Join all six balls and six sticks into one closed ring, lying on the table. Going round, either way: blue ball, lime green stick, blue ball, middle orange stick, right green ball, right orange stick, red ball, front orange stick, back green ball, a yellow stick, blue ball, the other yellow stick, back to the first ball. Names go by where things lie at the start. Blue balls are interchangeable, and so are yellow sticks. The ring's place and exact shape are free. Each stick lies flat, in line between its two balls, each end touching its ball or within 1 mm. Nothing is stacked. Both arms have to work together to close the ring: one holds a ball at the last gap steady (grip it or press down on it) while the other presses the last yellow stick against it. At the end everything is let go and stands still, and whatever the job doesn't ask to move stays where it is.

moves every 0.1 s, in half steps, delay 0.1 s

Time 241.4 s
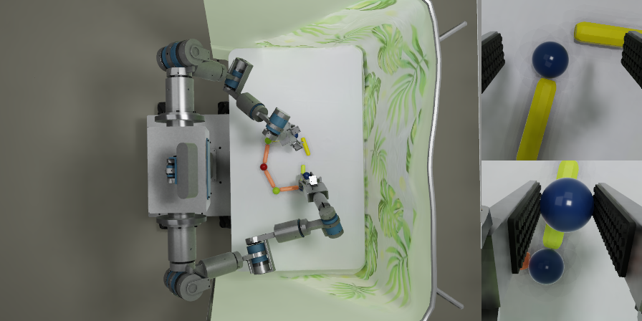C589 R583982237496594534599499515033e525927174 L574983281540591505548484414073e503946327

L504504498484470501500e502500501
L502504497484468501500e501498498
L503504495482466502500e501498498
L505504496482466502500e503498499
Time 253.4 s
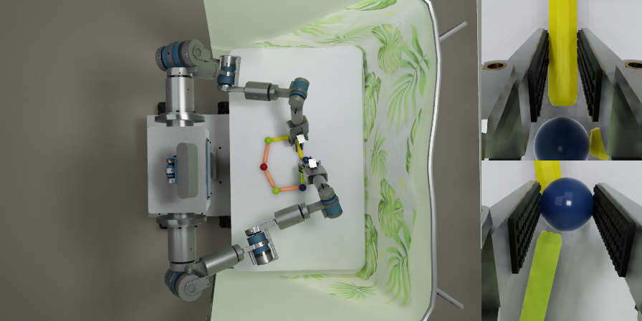C589 R585991254495594534599500515033e525922183 L578997266516588455406500466018e496949329

L499500504
L499500504500500500490
L498500503
L498500503500500500504
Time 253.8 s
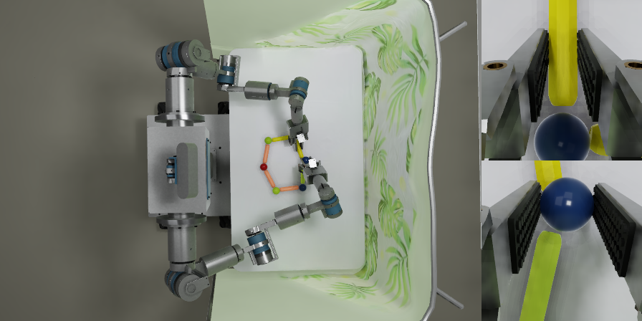C589 R585991254495594534599500515033e525922183 L577997267516588455406500466018e496949329

hold
L500500500500500500490
hold
L500500500500500500504
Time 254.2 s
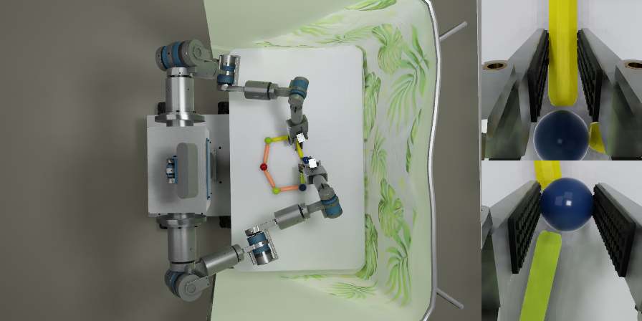C589 R585991254495594534599500515033e525922183 L577997267516588454406500466018e496950330

L499498502
L501496503500500500490
hold
L500500500500500500504
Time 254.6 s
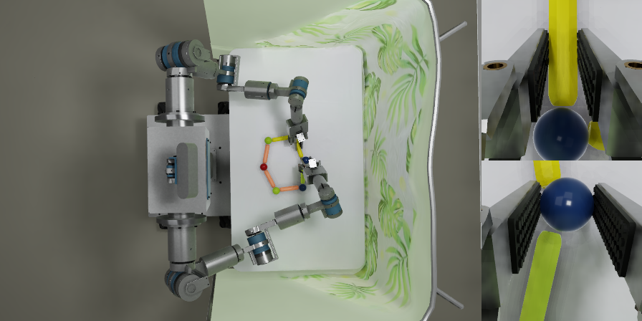C589 R585991254495594534599500515033e525922183 L577996268516588455406499466018e496950330

hold
L500500500500500500490
R500502500
R501504498 L500500500500500500504
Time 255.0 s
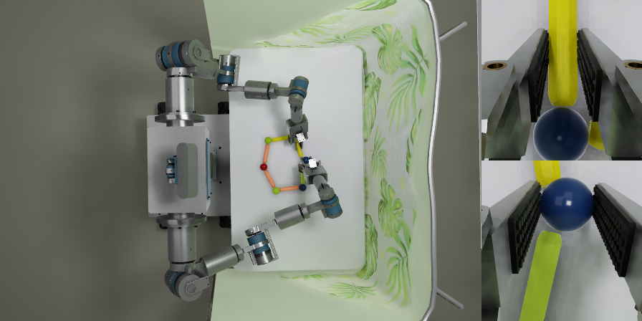C589 R585991254495594534599499515033e525922183 L577996268516588455406499466018e496950330

R499506497
R498506499 L500500500500500500490
R500504500
R501504498 L500500500500500500504
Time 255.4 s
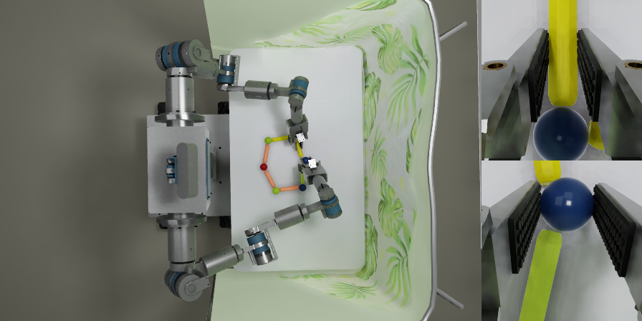C589 R585992254495594534599500515033e525923183 L577996268516588455406499466018e496950330

R500506500
R500506500
L500500500500500500490
hold
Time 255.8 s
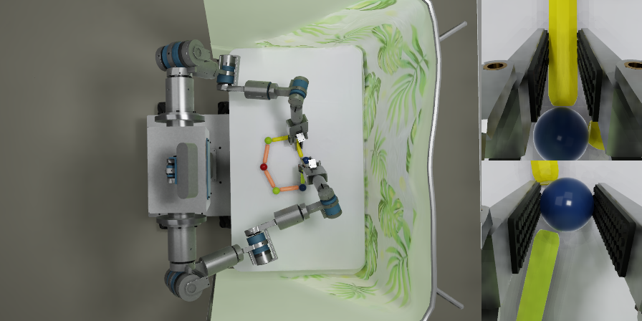C589 R585993254496594534599499515033e525923183 L577996268516588455406499466018e496950330

L500500500500500500504
hold
L500500500500500500490
R498504499
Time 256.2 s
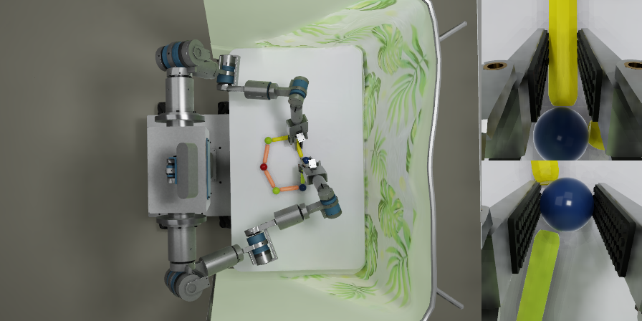C589 R585993254496594534599499515033e524923183 L577996268516588455406499466018e496950330

R498504499 L500500500500500500504
R498504499
R498504499 L500500500500500500490
R496504499
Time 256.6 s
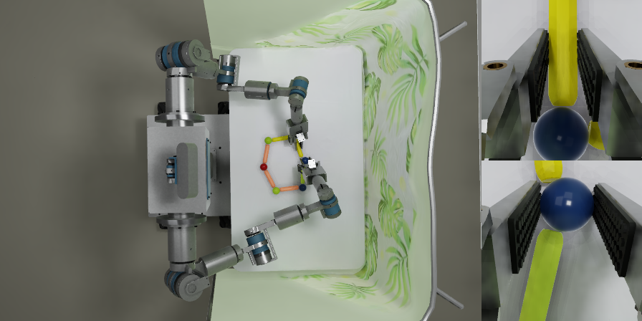C589 R584994254495594534599500515033e524924183 L577996268516588455406499466018e496950330

R496502499 L500500500500500500504
R498504499
R500504500 L500500500500500500490
R500504500
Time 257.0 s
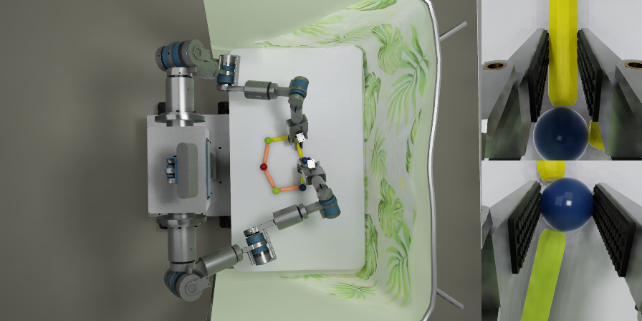C589 R584995254495594534599499515033e524924183 L577996268516588455406499466018e496950330

R500506500 L500500500500500500504
R500504500
R500504500 L500500500500500500490
R500504500
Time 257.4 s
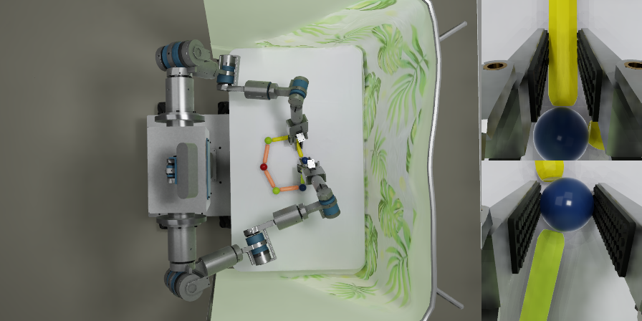C589 R584995254496594534599499515033e524924183 L577996268516588455406499466018e496950330

R500504500 L500500500500500500504
hold
L500500500500500500490
hold
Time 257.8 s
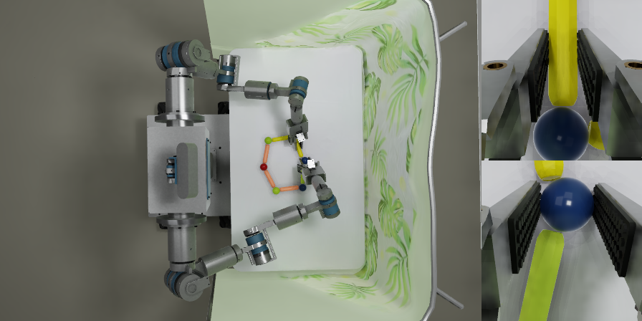C589 R584996254496594534599499515033e523924183 L577996268516588455406499466018e496950330

L500500500500500500504
R498500499
R496500499 L500500500500500500490
hold
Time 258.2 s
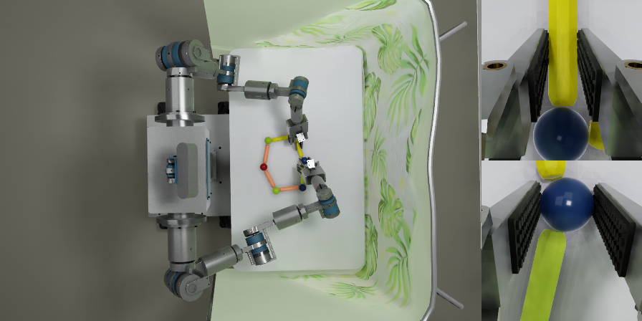C589 R584996254495594534599499515033e523925183 L577996268516588455406499466018e496950330

R497500501 L500500500500500500504
R496500499
R496500499 L500500500500500500490
R496500499
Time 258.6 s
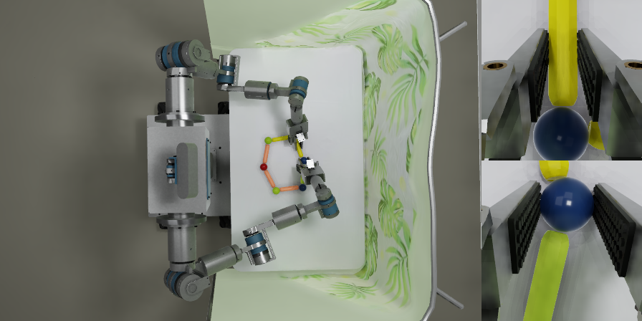C589 R583996254496594534599499516033e523925182 L577996268516588455406499466018e496950330

R496500499 L500500500500500500504
hold
L500500500500500500490
hold
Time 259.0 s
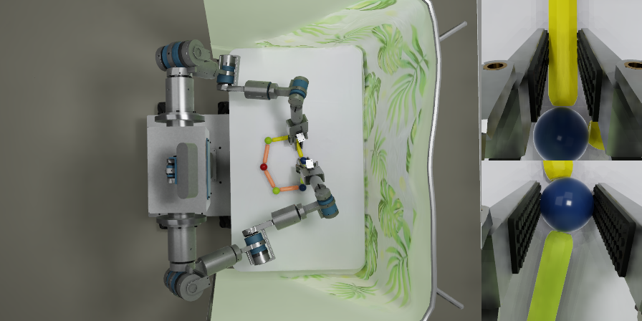C589 R583996254496594534599499516033e522926182 L577996268516588455406500466018e496950330

L500500500500500500504
hold
R497500501 L500500500500500500490
R496500499
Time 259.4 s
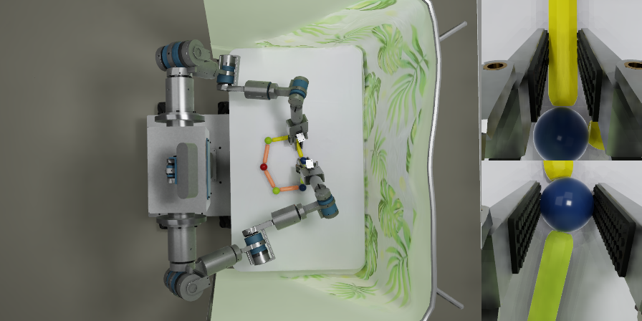C589 R582996254496594534599499515033e522926182 L577996268516588455406500466018e496950330

R496502499 L500500500500500500504
hold
L500500500500500500490
hold
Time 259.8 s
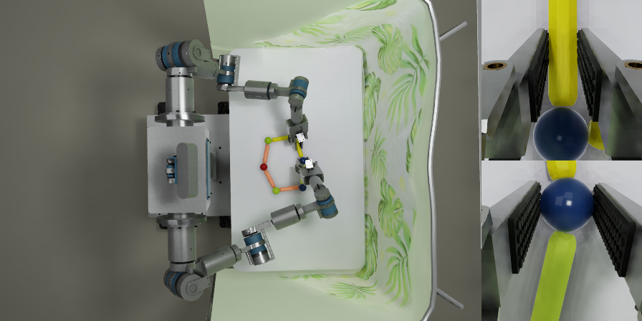C589 R582996254496594534599499515033e522927182 L577996268516588455406500466018e496950330

L500500500500500500504
R498500499
L500500500500500500490
hold
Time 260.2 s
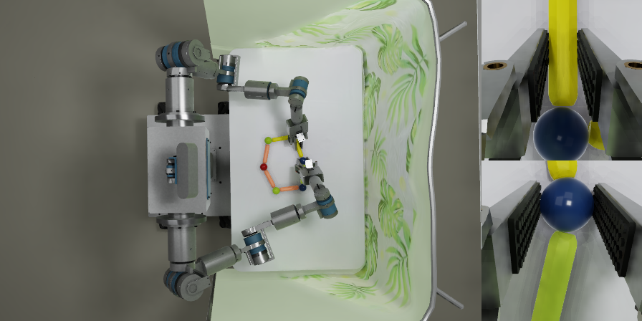C589 R582996254496594534599499515033e522927182 L577996268516588455406500466018e496950330

L500500500500500500504
hold
L500500500500500500490
hold
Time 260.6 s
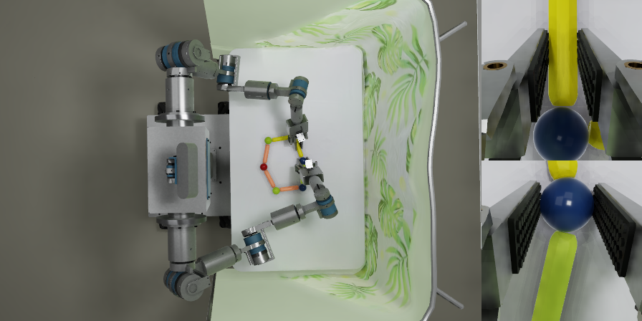C589 R582996253496594534599499515033e522927182 L577996268516588455406500466018e496950330

L499500497500500500504
L498500496
L498498496500500500490
hold
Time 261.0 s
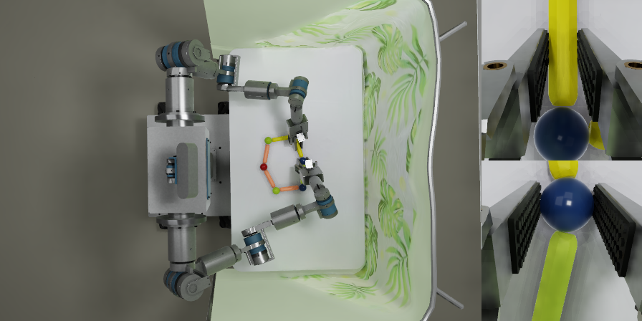C589 R582996253496594534599499515033e522927182 L577996268516588455406500466018e496950330

L500500500500500500504
hold
L500500500500500500490
L499500497
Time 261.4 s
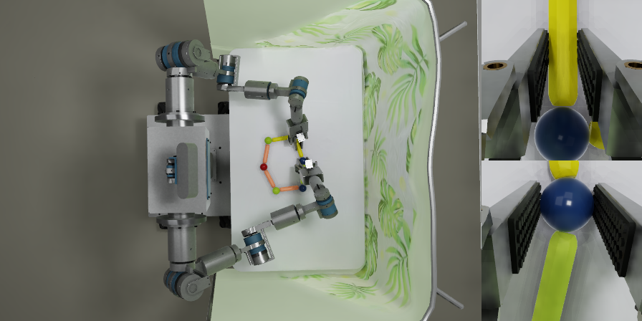C589 R582996253496594534599499515033e522927182 L577996268516588455406500466018e496950330

L499500497500500500504
hold
L500500500500500500490
hold
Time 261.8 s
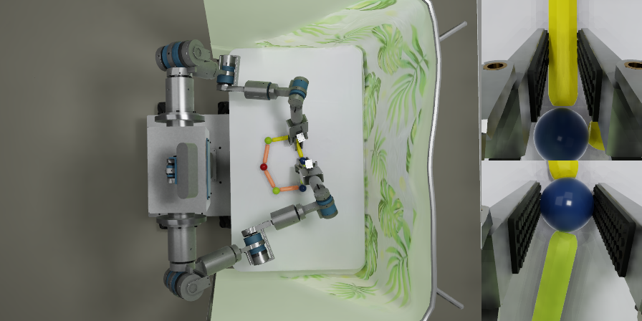C589 R582996253496594534599499515033e522927182 L577996267516588455406500466018e496950330

L500500500500500500504
hold
L501498498500500500490
hold
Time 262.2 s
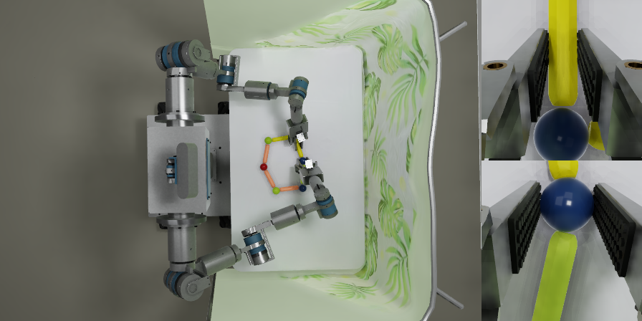C589 R582996253496594534599499515033e522927182 L577996267516588455406500466018e496950330

L501498498497500501504
L500500500
L498500499500500500490
hold
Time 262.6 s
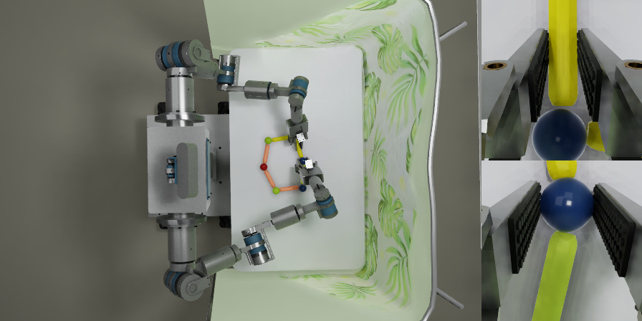C589 R582996253496594534599499515033e522927182 L577996267516587454406499466018e496950330

L500500500500500500504
hold
hold
L500500500500500500490
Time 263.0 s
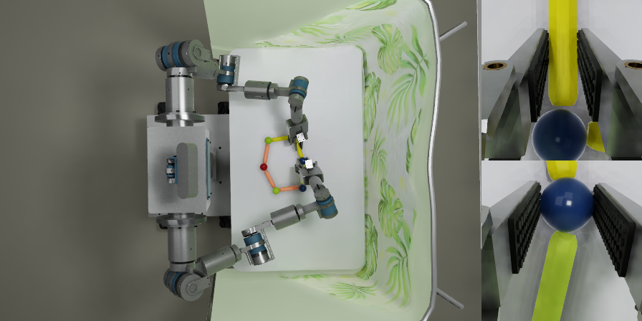C589 R582996253496594534599499515033e522927182 L577996267516587454406499466018e496950330

hold
L500502500502500501504
hold
L500502500501500498490
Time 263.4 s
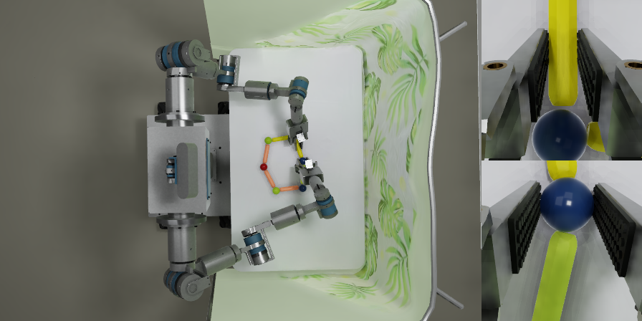C589 R582996253496594534599499515033e522927182 L577996267516588454406499466018e496950329

L499502502
L499502502500500500504
hold
hold
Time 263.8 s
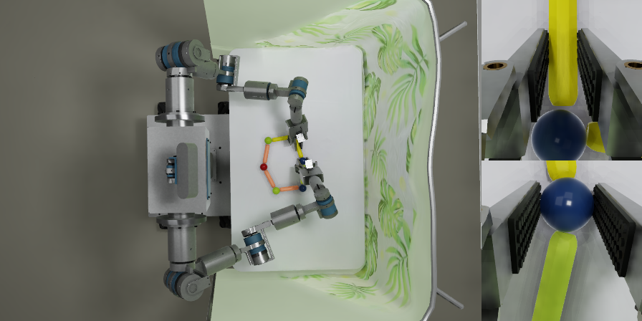C589 R582996253496594534599499515033e522927182 L577996267516588455406500466018e495950329

L500500500500500500490
L501500503
L501500503500500500504
hold
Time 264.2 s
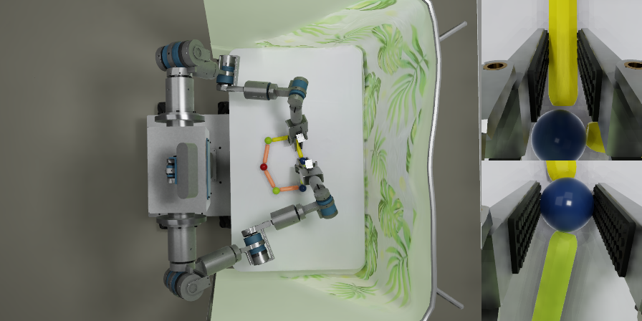C589 R582996253496594534599499515033e522927182 L577996267516588455406500466018e495950329

hold
L501500503500500500490
hold
L500500500500500500504
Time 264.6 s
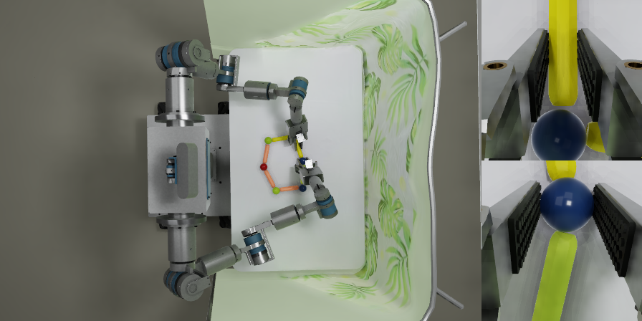C589 R582996253496594534599499515033e522927182 L577996267516588454406500466018e495950330

hold
L501500503500500500490
L501500503
L501500503500500500504
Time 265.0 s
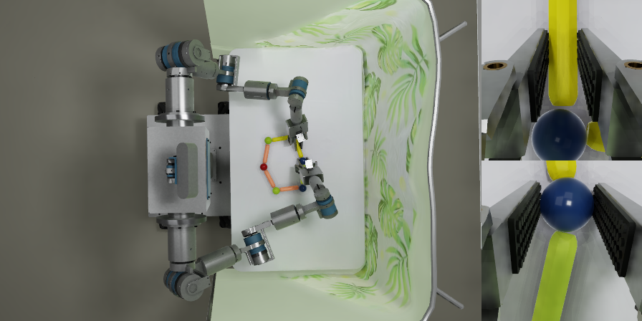C589 R582996253496594534599499515033e522927182 L577996267516588454406500466018e495950330

hold
hold
L500500500500500500490
hold
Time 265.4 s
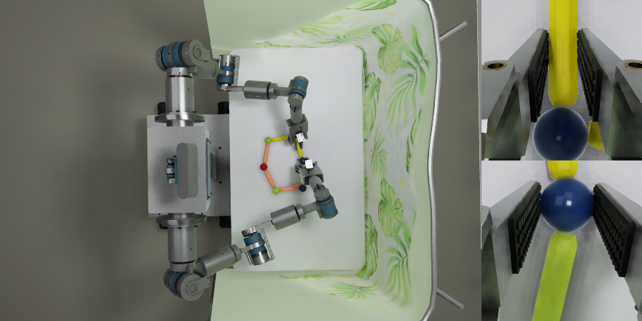C589 R582996253496594534599499515033e522927182 L577996267516588454406500466018e495950330

R499498502 L500500500500500500504
R498498503
R496500502
L500500500500500500490
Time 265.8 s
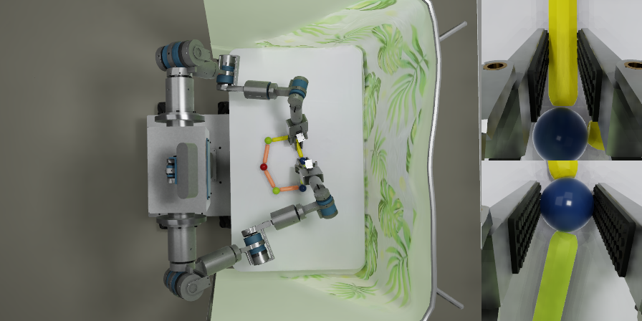C589 R582996253496594534599499515033e522927182 L577996267516588454406500466018e495950330

hold
L500500500500500500504
hold
L500500500500500500518
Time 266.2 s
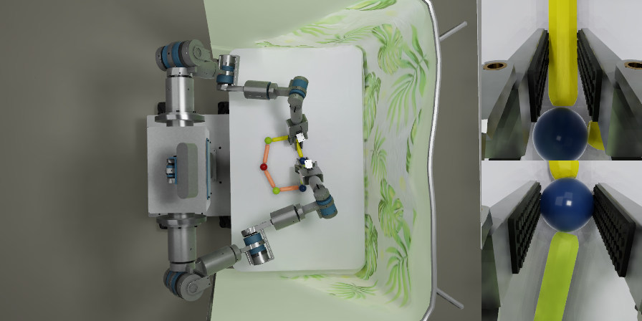C589 R582996253496594534599499515033e522927182 L577996267516588454406500466018e495950330

L500500500500500500518
L500500500500500500514
hold
hold
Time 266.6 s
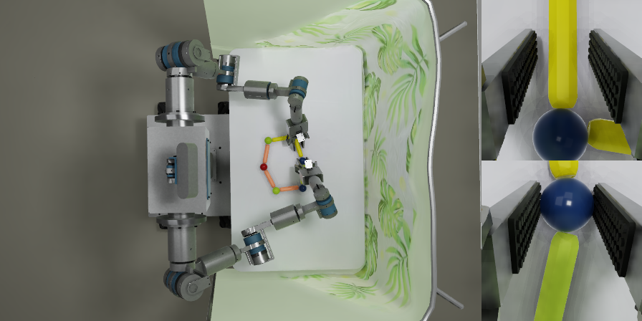C589 R582996253496594534599499515033e522927182 L577996267516588454406500466034e495950330

hold
hold
R500500500500500500521
R500500500500500500521
R500500500500500500517
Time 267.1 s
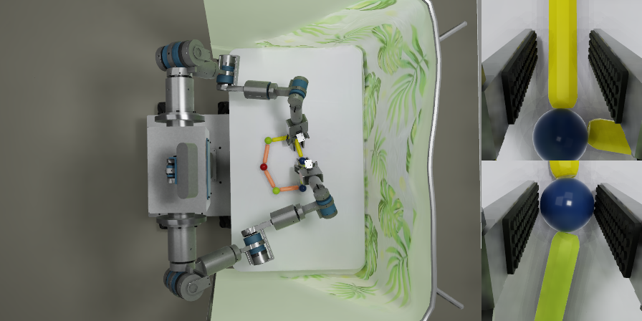C589 R582996253496594534599499515050e522927182 L577996267516588454406500466034e495950330

hold
hold
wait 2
R500476500 L500474500
R502452501 L500452500
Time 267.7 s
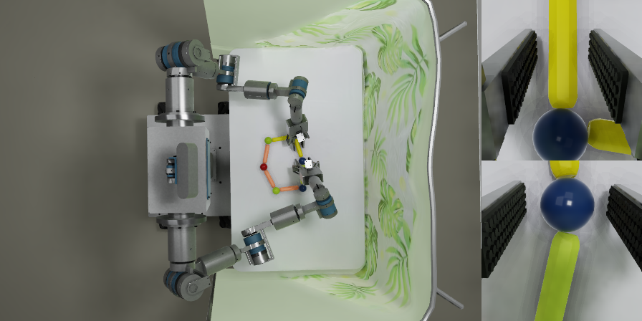C589 R581996253495594534599499515052e522927182 L577996268516588455406500466034e496949329

R505434479500500500523 L506434477500500500540
R508426457500500500523 L509426455500500500540
R505456472500500500516 L506454467500502500529
R501488491 L501486491500502500510
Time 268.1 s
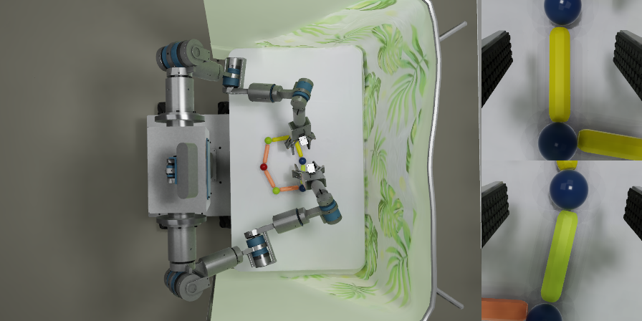C589 R583982247496594534599499515074e524925180 L578982262516587454406500467072e502946326

R500500500
hold
hold
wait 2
R498510506500500500475
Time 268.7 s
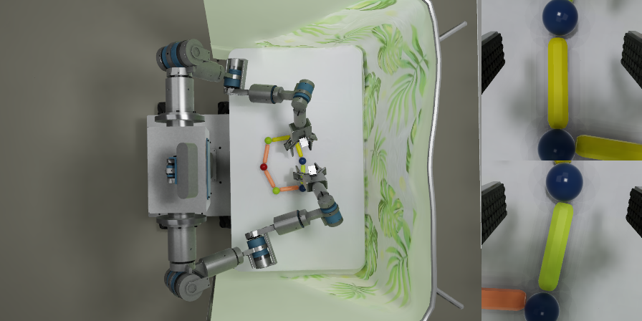C589 R583982247496594534599499515074e525924180 L578982262516588454406499467073e503945325

R497518515500500500475
R495522518500500500483
R495522518
R495522518
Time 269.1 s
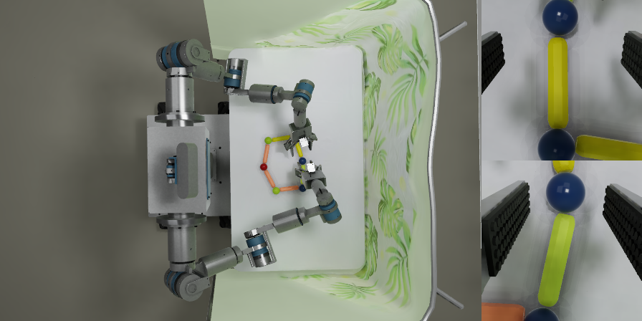C589 R582986251496594534599499515048e524925181 L578982262516588454406499467073e503945325

R495516514
R496520509
R497526508
R497528508
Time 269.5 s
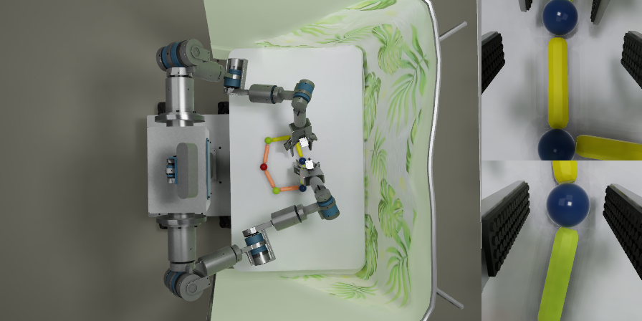C589 R581991253496594534599499515048e523926182 L578982262516588454406499467073e503945325

R498516506
R501516503
R500520500e504504488
R500518500e504504488
